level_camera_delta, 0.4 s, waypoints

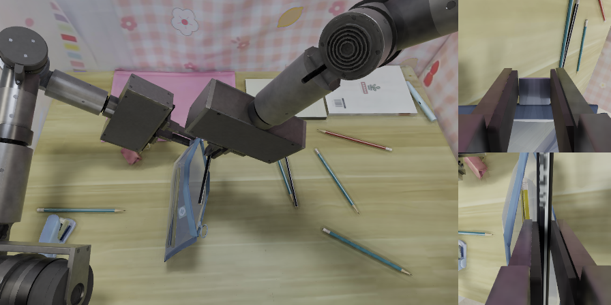R -20 423 242, -44 89 15, 89 45 -10, 6. L -79 501 319, 81 58 -4, 58 -80 17, 16. Camera 586, 2 87 49, 100 -2 0

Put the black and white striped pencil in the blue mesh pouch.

R488514475501501500494 L500500500500500500484
